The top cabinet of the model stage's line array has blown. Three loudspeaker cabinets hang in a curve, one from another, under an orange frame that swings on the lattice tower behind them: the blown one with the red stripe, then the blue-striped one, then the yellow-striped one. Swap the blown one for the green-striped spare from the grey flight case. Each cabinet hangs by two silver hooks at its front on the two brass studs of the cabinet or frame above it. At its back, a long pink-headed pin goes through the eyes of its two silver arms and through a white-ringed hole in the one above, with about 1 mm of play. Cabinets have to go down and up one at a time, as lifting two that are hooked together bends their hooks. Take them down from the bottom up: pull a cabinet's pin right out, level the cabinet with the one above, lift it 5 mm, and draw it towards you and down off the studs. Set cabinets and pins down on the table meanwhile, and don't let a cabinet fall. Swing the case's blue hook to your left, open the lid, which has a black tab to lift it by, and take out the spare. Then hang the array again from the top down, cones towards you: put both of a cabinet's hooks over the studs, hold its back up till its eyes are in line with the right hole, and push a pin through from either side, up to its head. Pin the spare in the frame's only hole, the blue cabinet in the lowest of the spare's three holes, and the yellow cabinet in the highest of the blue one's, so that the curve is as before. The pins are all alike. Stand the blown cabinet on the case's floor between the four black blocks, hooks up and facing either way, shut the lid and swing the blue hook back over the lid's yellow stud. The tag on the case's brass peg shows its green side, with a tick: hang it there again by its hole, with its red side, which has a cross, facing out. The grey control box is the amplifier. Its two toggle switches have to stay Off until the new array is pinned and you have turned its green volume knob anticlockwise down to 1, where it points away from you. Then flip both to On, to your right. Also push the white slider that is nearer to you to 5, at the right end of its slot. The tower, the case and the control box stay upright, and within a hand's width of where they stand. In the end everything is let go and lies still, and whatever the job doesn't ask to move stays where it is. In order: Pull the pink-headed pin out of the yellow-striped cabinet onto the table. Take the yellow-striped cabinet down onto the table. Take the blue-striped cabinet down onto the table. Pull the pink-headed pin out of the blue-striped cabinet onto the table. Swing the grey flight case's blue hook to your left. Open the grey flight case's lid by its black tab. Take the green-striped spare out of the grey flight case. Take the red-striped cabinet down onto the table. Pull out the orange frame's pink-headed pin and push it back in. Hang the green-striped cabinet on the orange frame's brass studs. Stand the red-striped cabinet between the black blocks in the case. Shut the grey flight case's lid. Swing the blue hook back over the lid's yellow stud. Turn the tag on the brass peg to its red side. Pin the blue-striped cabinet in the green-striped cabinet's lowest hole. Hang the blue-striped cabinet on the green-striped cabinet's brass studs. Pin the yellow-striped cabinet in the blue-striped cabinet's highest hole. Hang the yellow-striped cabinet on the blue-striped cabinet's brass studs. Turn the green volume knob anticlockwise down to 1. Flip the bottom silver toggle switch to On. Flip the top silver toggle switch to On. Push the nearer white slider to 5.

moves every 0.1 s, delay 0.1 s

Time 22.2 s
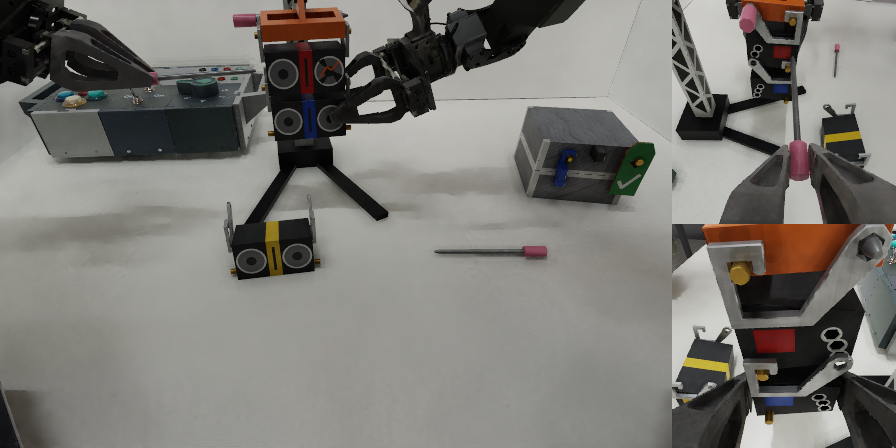C537 R499551368407534484482499598054 L454536352589544514514505401011

L499499496
L499500498
L499500498
L499500498
hold
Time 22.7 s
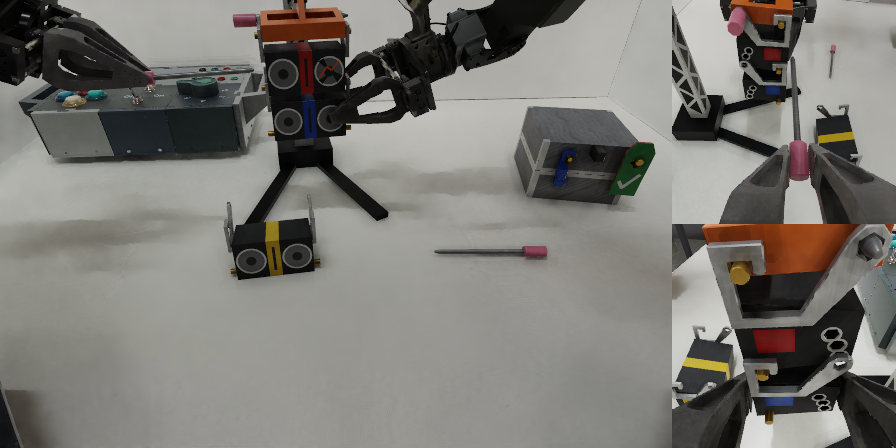C537 R499551368407534484482499598054 L454536351589544514514505401011

hold
hold
hold
L506499500500500501490
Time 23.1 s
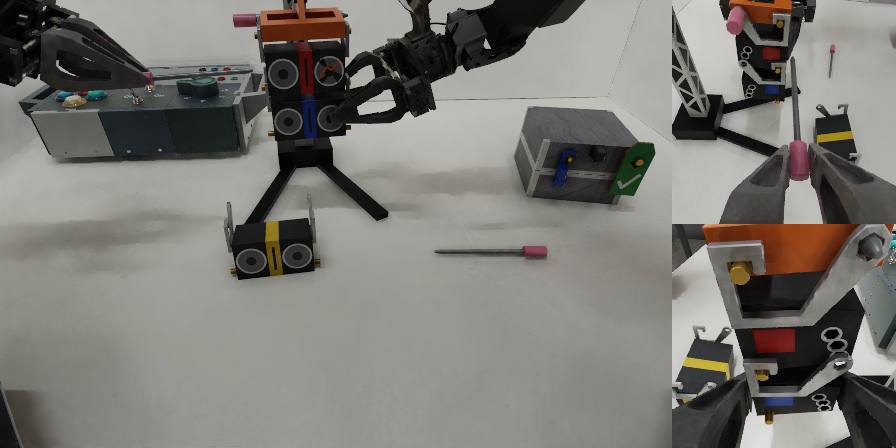C537 R499551368407534484482499598054 L453536351589544514514505401011

L513499500500501502490
R499497499 L518499502500500502504
R499492499 L521499503
R499493500 L516499504500500500490
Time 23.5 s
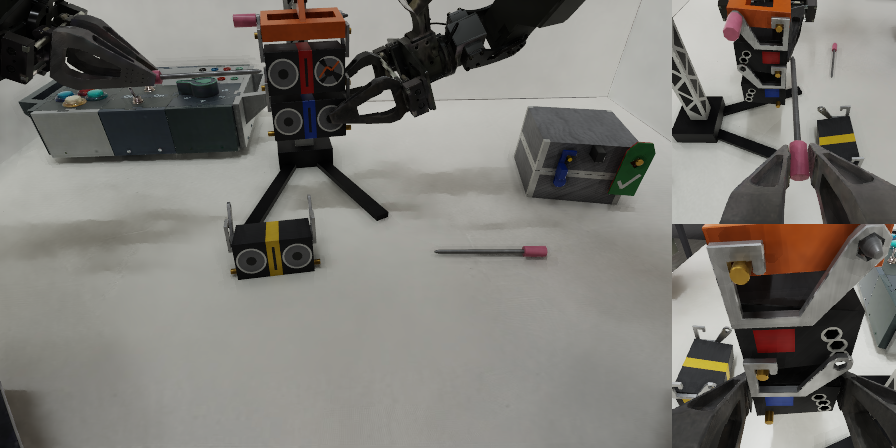C537 R499551368407534484482499598054 L457536352588546515514506401011

R499493500 L512500504
R500494500 L507500502499500499504
R499494500 L505500501
R500494497 L504500501499501499490
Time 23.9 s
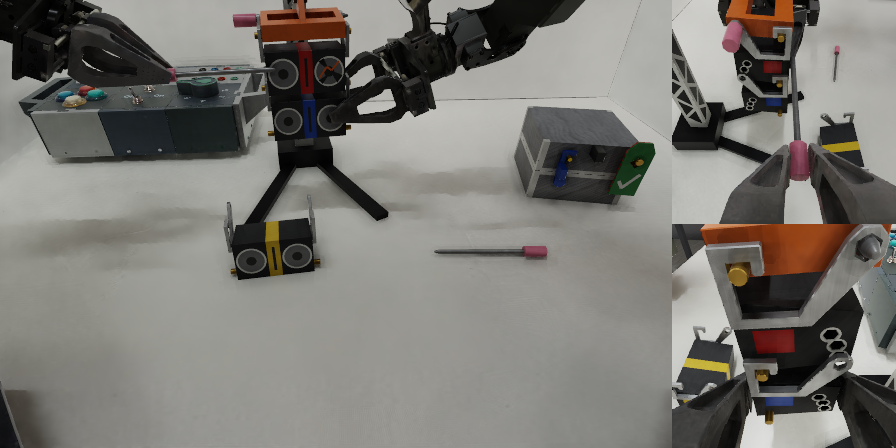C537 R499551368407534484483499598054 L459535353588546515514507401011

R500494493 L504500501
R501497490 L504500501499501500504
R501497489 L504501501
R500498491 L502501501499500500490
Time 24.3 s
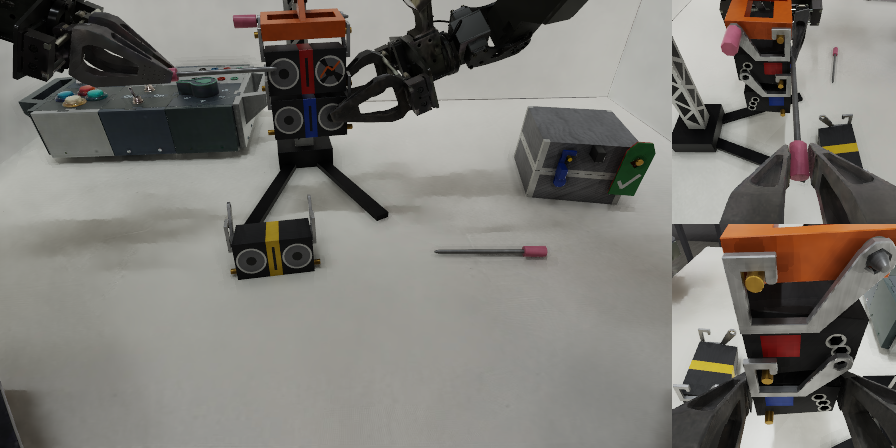C537 R500550365407534484483500599054 L460535352588545514512506401011

R500499495 L500501502
R500499497 L499500503500499500504
R500500496 L499500503
R500500496 L499499502500499500490
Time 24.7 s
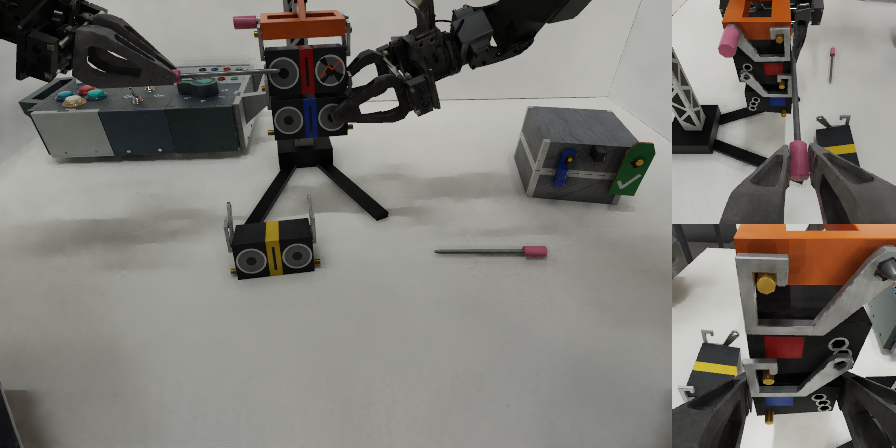C537 R500550365407534485484499599054 L460536352588546513512505401011

R500500497
R499499498 L500500500500500500504
R499498499
R499498500
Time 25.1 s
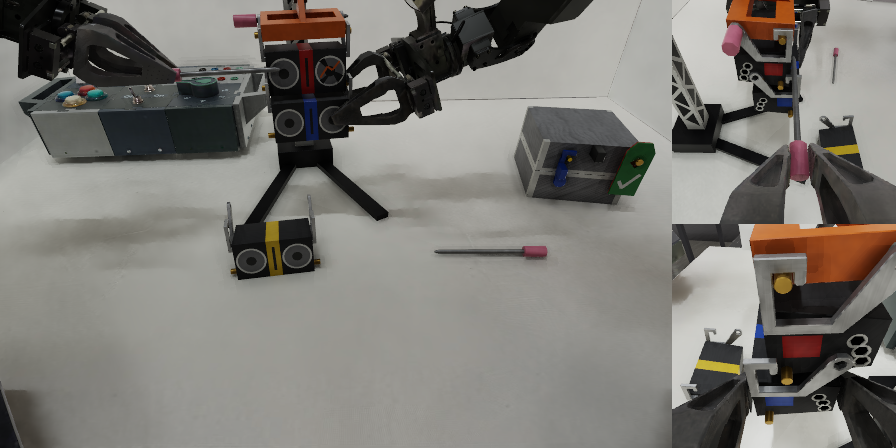C537 R500550364407534484483499599054 L460535353588546514513505401011

L500500499500500500490
hold
L500500500500500500504
R499505499
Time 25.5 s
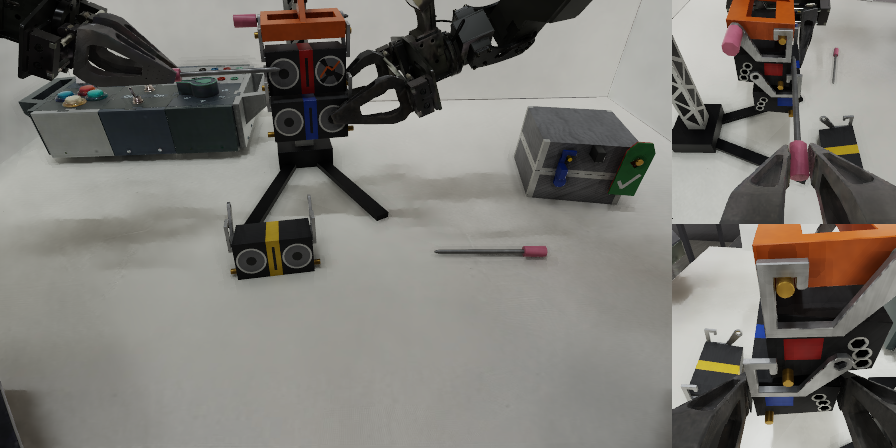C537 R500550364407534484483499598054 L460535353588546514513505401011

R500510500 L500500499500500500490
R500515499
R500520499 L500500500500500500504
R500522500 L485500497
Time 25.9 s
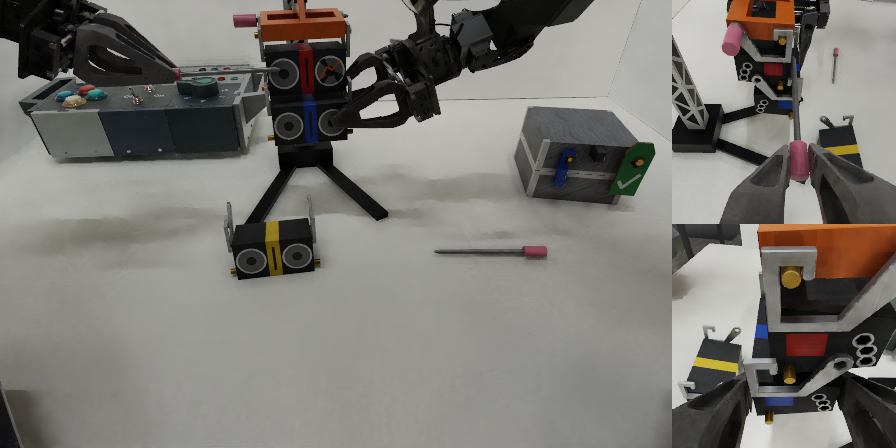C537 R500552364407534484482497598054 L460535353588546514513505401011

R500522500 L471500495500500500490
R502516487 L460503493
R504511475500501500490 L458506492500499500504
R503507461 L466519484
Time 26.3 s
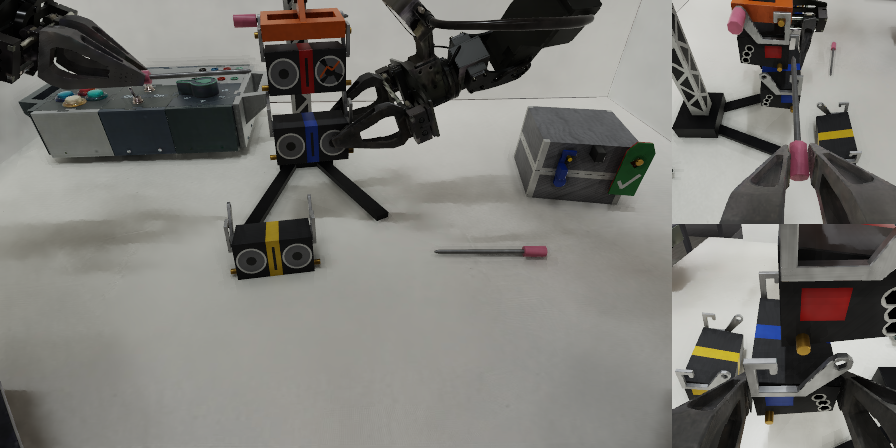C537 R501558360407534484482498598054 L450536350588545515514505401011

R500501456 L474530477499499500490
R491499447496501500490 L483544467498498500490
R485499440493501499490 L489552461497497499504
R481499435492500499490 L492556458496497499500
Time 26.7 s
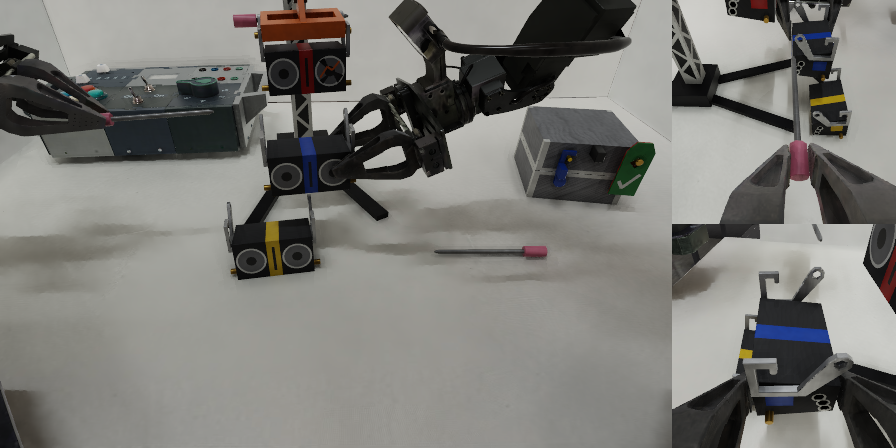C537 R499557343407534484483500599054 L442549342588545517516506401011

R481499433492500499490 L493556457495497499500
R483503437492501499490 L495556460496497499490
R484507441492501498490 L496555464496498499490
R489521457493501498490 L500548476497499499504
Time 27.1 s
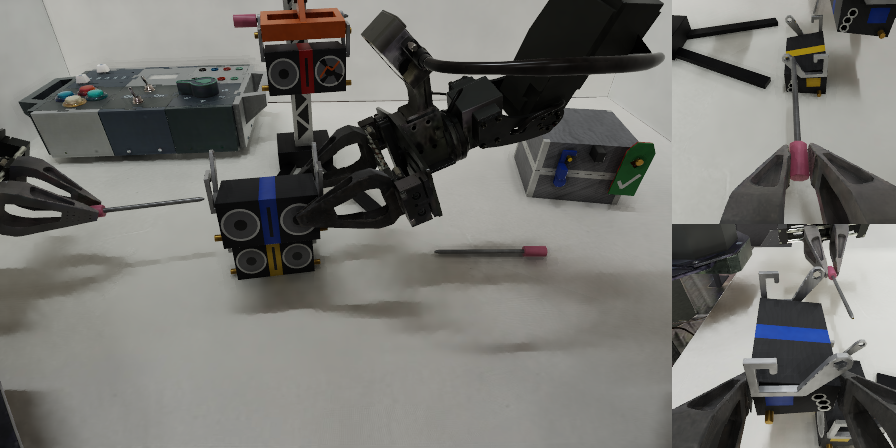C537 R492557320408533481483507598054 L439568330587546519519504402011

R493534470495501498490 L502539486497500499500
R499549485495501498490 L503527493498500499490
R502557492496501498490 L502518495
R502546496497501499490 L502508496500500499504
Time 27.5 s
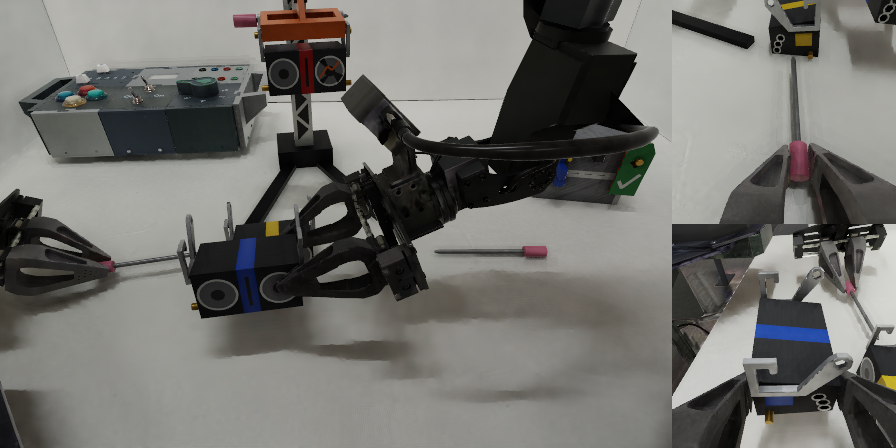C537 R490570313408534480483510598054 L440579327587545518520502402011

R501532499 L502502496
R501518499 L501500496500500499519
R501510499 L502499496500500499519
R501507498 L502499496500501499513
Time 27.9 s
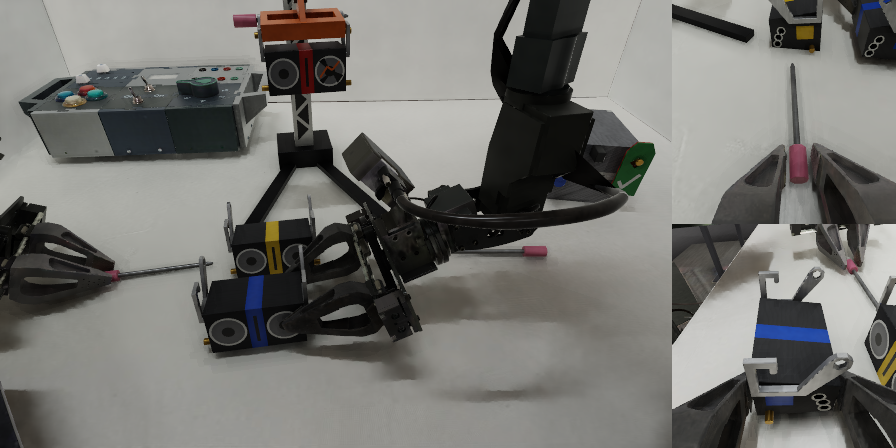C537 R490576313408534481484511598054 L440580327587545519520502402028

R501506498 L502499496
R501505498 L501499497
R501505498 L501499498
R501504499 L501499499
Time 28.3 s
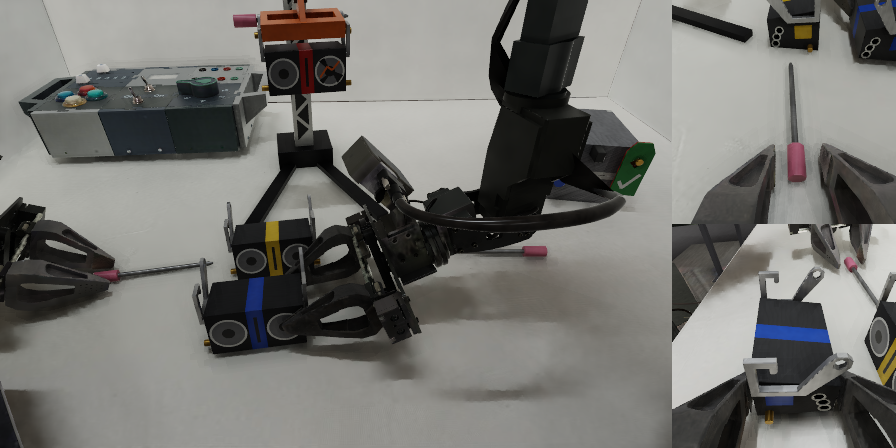C537 R490577313408534481484511598054 L440580327587545519520503402029

R501502499499499500515
R501501500499500500515
R501501500500500500513
hold
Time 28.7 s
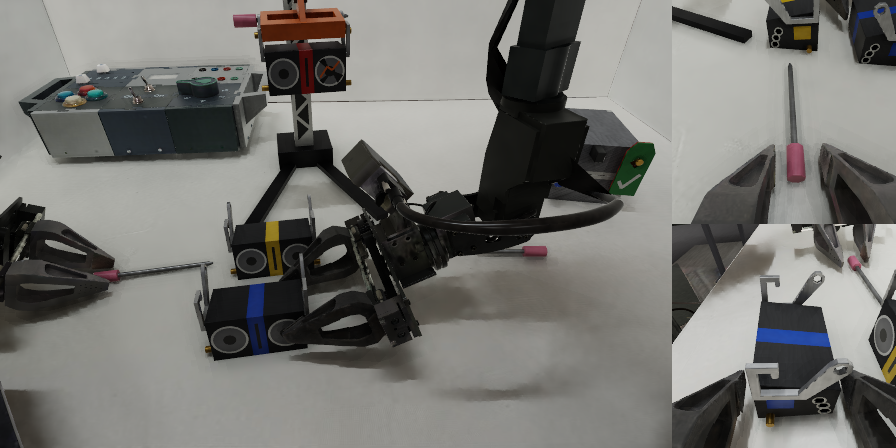C537 R490577313408534480483512598066 L440580327587545518519503402029

hold
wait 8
R512484504 L490483497
R523468508 L480466495
R525451509 L477449498
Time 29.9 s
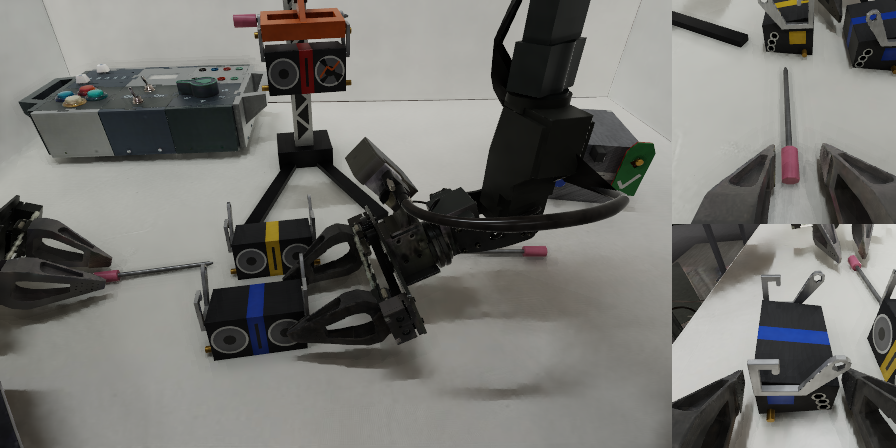C537 R493574314408534480483511598067 L438575326588544517519501402029

R521443506500502500500 L481442500
R524455507500507498493 L496447514502501500500
R529470512500513496493 L506453528502502499500
R538487519499521495486 L516461541502503498500
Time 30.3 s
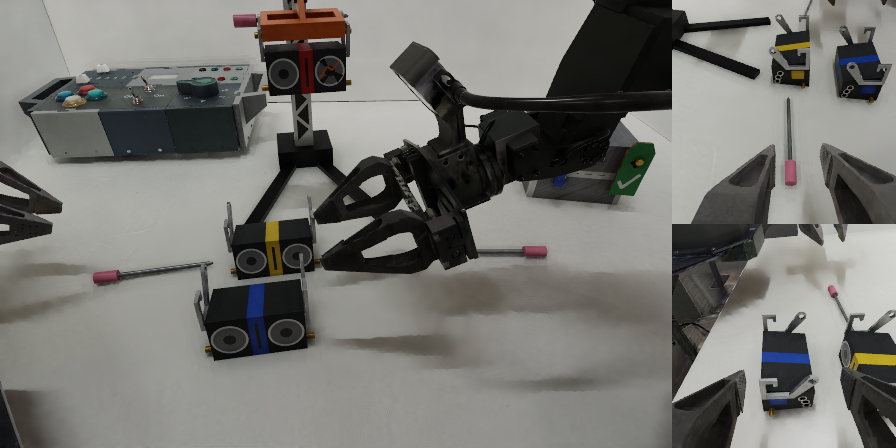C537 R502558319407536488491511599061 L435557328589543518520500402029

R542495523500525494490 L520465551503504498500
R544499525500527494485 L521467557503503498500
R545500526500527494490 L521468559504503498500
R545500525499527494485 L521467559504503498500
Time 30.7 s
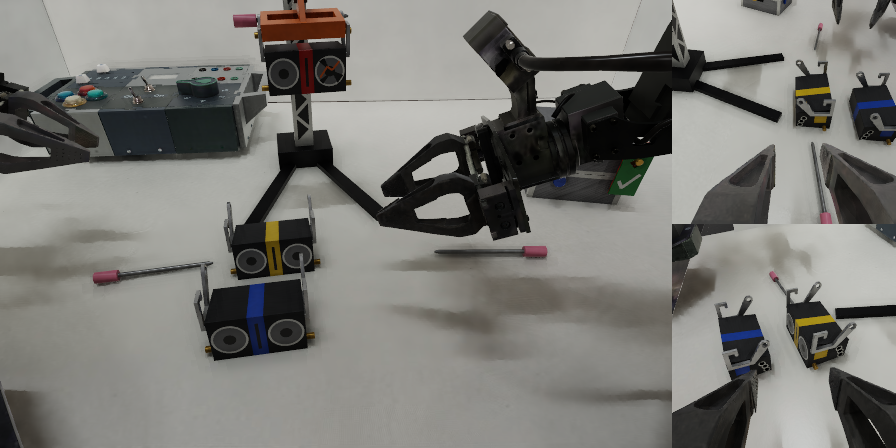C537 R517557328411542517523510597043 L442547344591540513515498401029

R545501525499527494490 L522465559505503497500
R545501524499527494485 L514475542505502498500
R546501524500527494489 L506486524504500499500
R546501524500527494485 L500493512
